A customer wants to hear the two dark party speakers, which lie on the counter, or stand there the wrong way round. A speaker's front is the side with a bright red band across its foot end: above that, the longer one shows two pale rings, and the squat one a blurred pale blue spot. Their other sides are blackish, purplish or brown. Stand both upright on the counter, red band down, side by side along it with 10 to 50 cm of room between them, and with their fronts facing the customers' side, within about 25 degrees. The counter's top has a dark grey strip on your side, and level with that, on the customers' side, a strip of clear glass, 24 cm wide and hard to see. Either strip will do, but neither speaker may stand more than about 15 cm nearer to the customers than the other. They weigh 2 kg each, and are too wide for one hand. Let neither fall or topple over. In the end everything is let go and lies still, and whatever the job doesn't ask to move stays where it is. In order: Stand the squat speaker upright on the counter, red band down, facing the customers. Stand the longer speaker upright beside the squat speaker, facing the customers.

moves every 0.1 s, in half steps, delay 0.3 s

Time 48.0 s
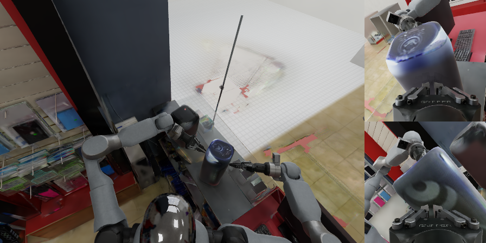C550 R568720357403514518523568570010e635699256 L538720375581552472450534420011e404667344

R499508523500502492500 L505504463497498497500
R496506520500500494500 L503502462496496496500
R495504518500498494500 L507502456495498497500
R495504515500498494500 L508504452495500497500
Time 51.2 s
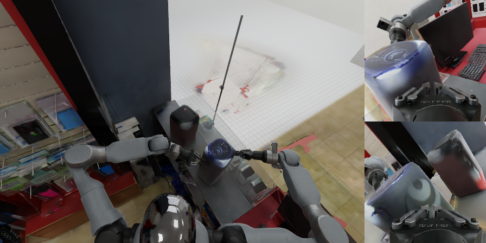C550 R570721377408528528539560570009e636689268 L540720357590541487472531409010e389671336

R474504477497490503500 L505500506
R474506477496492501500 L505500506
R474506477496492501500 L505500506
R474504477496490501500 L505500506
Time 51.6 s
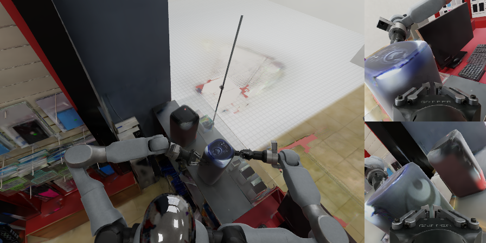C550 R570721377408528528539559570009e636689268 L540720357590541487472531409010e389671336

R474504477497490503500 L505500506
R474506477497490503500 L505500506
R474506477494492503500 L505500506
R474506477494492503500 L505500506
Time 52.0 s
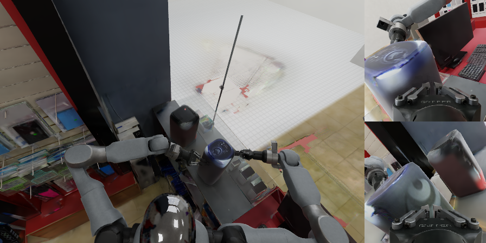C550 R570721377408528528539559570009e636689268 L540720357590541487472531409010e389671336

R474506477496492501500 L505500506
R492502488499494501500 L490496498500500500500
R507500499499498501500 L475492490
R522500507500498500509 L450486486500500500509
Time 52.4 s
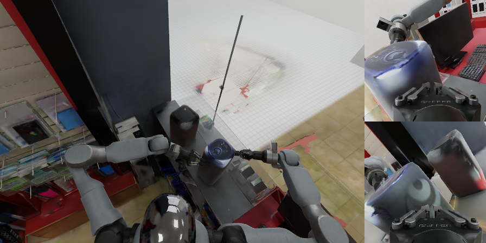C550 R570721377408528528539560570009e636689268 L540720357590541487472531409010e388671335

R535498512500500500508 L435486478500502500508
R536498510499500499519 L429486481501500501519
R538500509499502499515 L432484478500500500515
R529500509500500500519 L447486483500502500519
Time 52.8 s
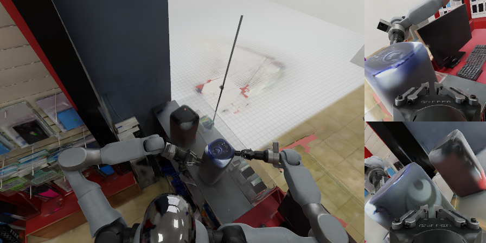C550 R572721376407527526537560571012e636688269 L535719355590541487473531409013e384671332

R522500507500500500512e496482514 L460490488500502500511
R512502505499500499507 L481494493500500500507
R505500503 L495500497
R500500500 L502502496
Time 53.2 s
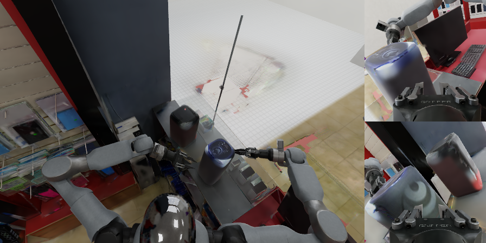C550 R579720378407527526537560571034e635686272 L521715352590541487472531409035e373672322

hold
hold
hold
hold
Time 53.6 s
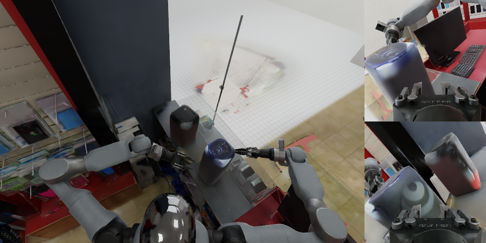C550 R580720379407528526538560570038e635684273 L519715352590541487473531409039e371673320

hold
hold
hold
hold
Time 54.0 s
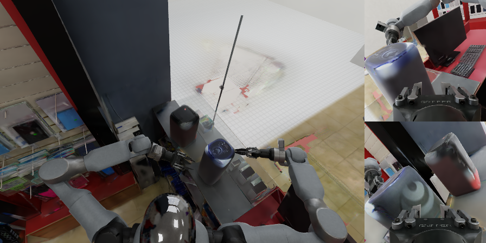C550 R580720379408528526538560570038e635684273 L519715352590541487473531409039e371673320

hold
hold
hold
hold
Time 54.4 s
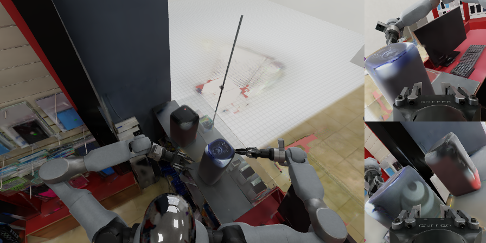C550 R580720379407528526538560570038e635684273 L519715352590541487473531409039e371673320

hold
hold
hold
hold
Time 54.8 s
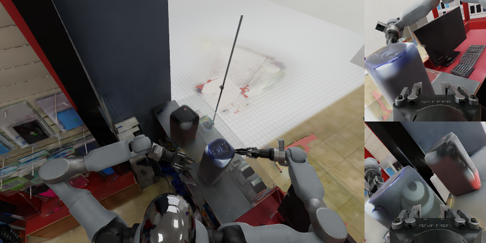C550 R580720379407528526538560570038e635684273 L519715352590541487473531409039e371673320

done
